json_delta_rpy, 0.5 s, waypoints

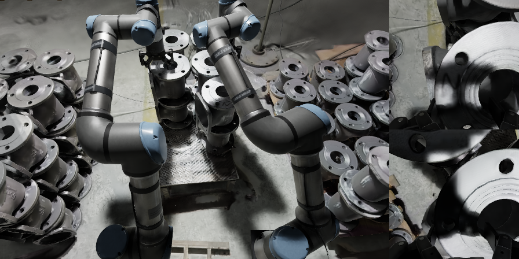R 738 -109 390, 9 -3 -100, 27 96 0, 75. L 685 188 390, 0 0 -100, 10 -99 0, 78. Camera -99 9 1069, 56 2 -83, 1 -100 -1

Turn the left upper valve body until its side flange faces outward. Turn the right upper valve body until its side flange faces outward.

{"right": {"position": {"x": -5.8, "y": -0.6, "z": -0.3}, "rotation": {"roll": -0.1, "pitch": 0.9, "yaw": -5.1}, "grip": 0.84}, "left": {"position": {"x": 2.4, "y": 1.3, "z": -0.1}, "rotation": {"roll": 0.0, "pitch": 0.0, "yaw": -3.1}}}
